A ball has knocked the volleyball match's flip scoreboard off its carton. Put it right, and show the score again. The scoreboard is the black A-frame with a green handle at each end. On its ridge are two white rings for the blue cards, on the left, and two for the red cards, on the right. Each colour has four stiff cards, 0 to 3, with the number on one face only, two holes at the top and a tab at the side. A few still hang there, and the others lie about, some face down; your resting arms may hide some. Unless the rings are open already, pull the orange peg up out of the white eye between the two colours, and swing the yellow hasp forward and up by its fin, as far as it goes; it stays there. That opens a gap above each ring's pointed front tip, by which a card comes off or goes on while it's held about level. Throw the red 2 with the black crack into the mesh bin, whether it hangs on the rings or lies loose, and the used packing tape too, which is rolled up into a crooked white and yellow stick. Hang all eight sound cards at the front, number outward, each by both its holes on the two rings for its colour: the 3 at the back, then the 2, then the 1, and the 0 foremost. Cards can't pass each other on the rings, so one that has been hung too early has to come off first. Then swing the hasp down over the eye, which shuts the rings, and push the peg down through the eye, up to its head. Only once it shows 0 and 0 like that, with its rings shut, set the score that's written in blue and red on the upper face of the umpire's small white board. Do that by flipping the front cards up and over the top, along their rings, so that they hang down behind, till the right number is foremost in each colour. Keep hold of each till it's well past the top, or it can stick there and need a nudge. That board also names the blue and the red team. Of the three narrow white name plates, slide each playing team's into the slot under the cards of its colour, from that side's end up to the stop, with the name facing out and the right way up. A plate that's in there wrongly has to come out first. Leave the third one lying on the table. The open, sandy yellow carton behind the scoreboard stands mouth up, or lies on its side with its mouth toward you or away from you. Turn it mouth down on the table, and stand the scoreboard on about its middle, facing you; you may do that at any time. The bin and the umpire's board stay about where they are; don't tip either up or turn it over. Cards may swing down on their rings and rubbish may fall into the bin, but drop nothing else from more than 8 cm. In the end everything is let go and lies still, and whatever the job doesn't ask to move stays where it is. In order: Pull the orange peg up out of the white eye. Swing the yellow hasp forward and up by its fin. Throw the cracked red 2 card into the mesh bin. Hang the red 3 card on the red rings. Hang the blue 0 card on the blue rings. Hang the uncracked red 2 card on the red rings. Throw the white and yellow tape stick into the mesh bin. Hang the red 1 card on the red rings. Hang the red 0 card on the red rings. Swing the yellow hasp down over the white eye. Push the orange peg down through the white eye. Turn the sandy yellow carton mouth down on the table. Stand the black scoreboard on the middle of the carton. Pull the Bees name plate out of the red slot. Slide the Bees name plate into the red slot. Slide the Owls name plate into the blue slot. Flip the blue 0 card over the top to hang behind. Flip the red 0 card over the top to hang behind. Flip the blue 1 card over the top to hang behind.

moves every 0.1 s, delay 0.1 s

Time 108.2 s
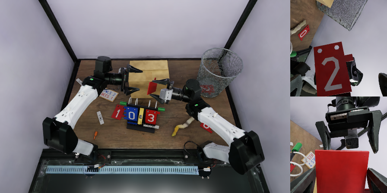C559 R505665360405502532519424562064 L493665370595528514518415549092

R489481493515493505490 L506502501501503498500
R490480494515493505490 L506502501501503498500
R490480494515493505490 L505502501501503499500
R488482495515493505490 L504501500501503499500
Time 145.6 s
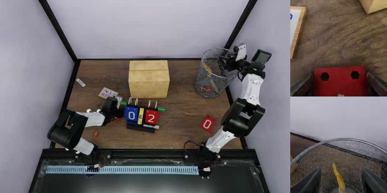C559 R608666412464533587593502537050 L454741372522575562594500467063

L502477506
L501486504
L501489503
L502487506
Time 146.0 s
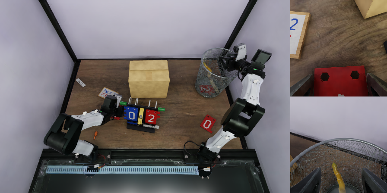C559 R608666412464533587593502537050 L454737372522576561594500467063

L503486507503501499490
L503486508503501499490
L503488506503500499490
L501494503
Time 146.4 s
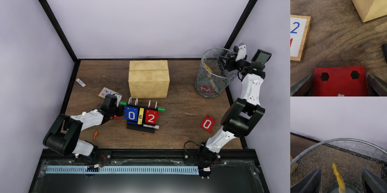C559 R608666412464533587593502537050 L455734374522575563594500467063

hold
hold
hold
hold
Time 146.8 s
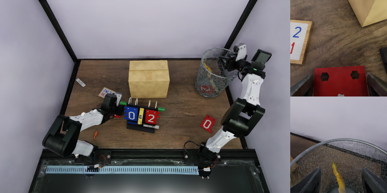C559 R608666412464533587593501537050 L455734374522574563594500467063

R503491491500501500500 L490494491499501500490
R506482482 L480487483498502499490
R506482483 L481488483498502498490
R503483476498503500500 L481488474496502498490
R499486472496504501500 L486496462491504500490
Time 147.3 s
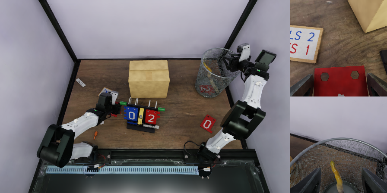C559 R611662408468533589594500534050 L450725373523570567595500468063

R498487465494505501500 L485496453489504500490
R499493472495505501500 L488500462490503500490
R499506471492507502500 L493500462489503500490
R498519470489509504500 L499500460487502501490
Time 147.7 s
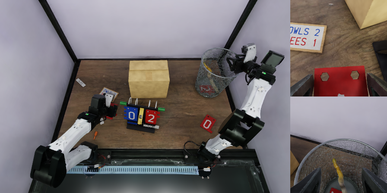C559 R610654398473533591596498529050 L446719364525572565594499466063

R499525464487512504500 L503489457488502501490
R500518470489511503500 L505483467492501500490
R499516470490512503500 L509481470492499500490
R500520470489513504500 L510486469490497502490
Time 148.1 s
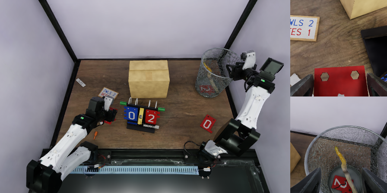C559 R609658389481539590598499521050 L448713355527574561592497462063

R500529465486515506500 L514483466490497502490
R502524473488513506500 L508486474493495502490
R501527476488513506508 L510487480494492501490
R501534478488514506508 L515489483494491502490
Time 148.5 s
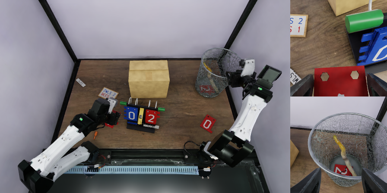C559 R608661380491545589599500510052 L454706347529577557591496459063

R500543475486516507505 L525485482495492502490
R500534480488513506500 L519488488496491502490
R499533484489513506514 L518491492497489502490
R499538486489513506514 L519492494498487503490
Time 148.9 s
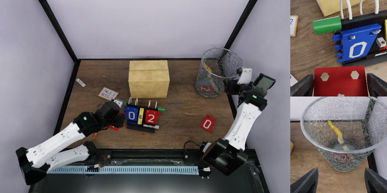C559 R608669372501552585600502497060 L463700341528579554591496459063

R496548485487514507509 L528488492500488502490
R498538488489512505500 L525489494501490501490
R499535490491513504511 L524492496501489501490
R500538489490514504511 L524493497502488502490
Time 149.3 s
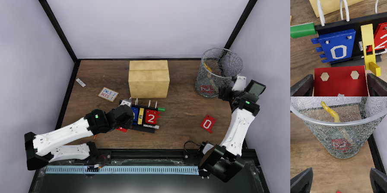C559 R606681367508561579599505487074 L473696337525580555593497462063

R498546487489515505507 L532491496503489502490
R500536490491513504500 L527496496502491503490
R501535491492513503500 L525498500503490503490
R501536490492514503500 L527498503504490503490
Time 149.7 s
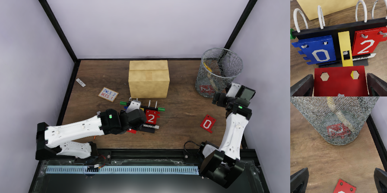C559 R604693362514568572597506476082 L484693335522579557594498467063

R499543488490515503500 L536497502504491503490
R500534491492513503500 L528500502504492503490
R502534491492514502500 L522503509504493503490
R502535489492515502500 L517504515504493503490
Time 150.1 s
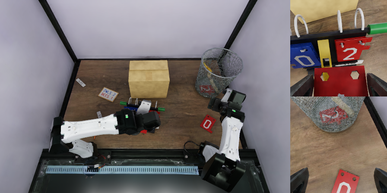C559 R602705358519575563594506465082 L497692334519578559596499471063

R499542486491516502500 L521504519504494503490
R500534489492514502500 L518505517503495503490
R501533489493515501500 L511508520503495502490
R502532489493515501500 L506507523503495501490
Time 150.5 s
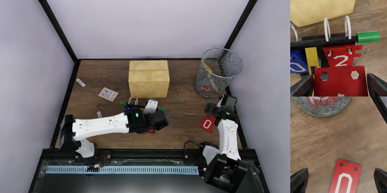C559 R600715353523580555590504456082 L503692336517578561596501473063

R500536488492515501500 L505506525503496501490
R500534488492514502500 L506506523503497501490
R502523493494511501500 L505506518503498502490
R503519494495510500500 L504504512
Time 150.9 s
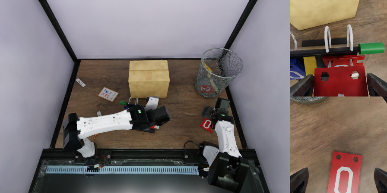C559 R599725350527584547585502448082 L504694341515577562597501476063

R502517494496509500500 L503503509
R501518493495508500500 L501503508
R500518493495507500500 L501503508
R501515494495507500500 L500504508
